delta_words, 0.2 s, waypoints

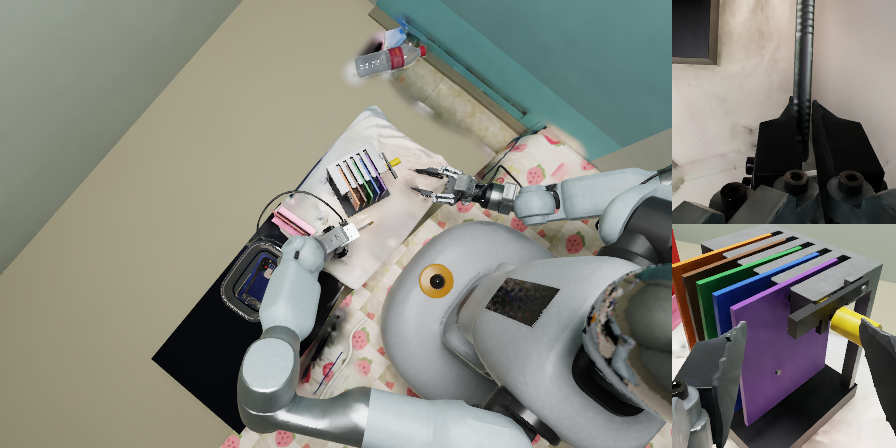R 212 1078 232, -93 23 28, 28 -2 96, 49. L 34 1223 93, 38 90 23, 50 1 -87, 7. Camera 1286, 0 99 10, 100 0 0

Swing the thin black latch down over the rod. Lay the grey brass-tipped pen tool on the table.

R right 11 up 5 near 13 tipnear 1 cw 4 tipleft 2 open 1 L right 27 down 15 near 5 tipnear 1 cw 1 close 7
